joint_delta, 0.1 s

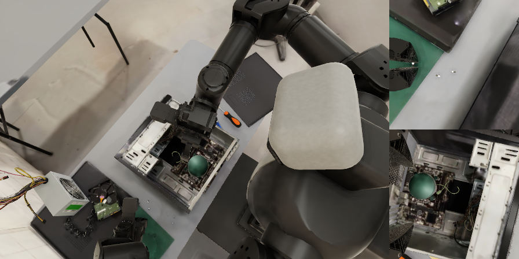R joints -94 -25 97 -119 -168 9 -81, 314 29 254, 8 2 -100, 24 -97 0, 92. L joints -23 76 -53 -110 30 44 -30, 339 363 20, 13 -22 -97, -87 -49 0, 6. Camera 179 203 985, 20 -29 -93, -82 -57 0

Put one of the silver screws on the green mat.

R500500500500500500500501 L503499498504499495502516
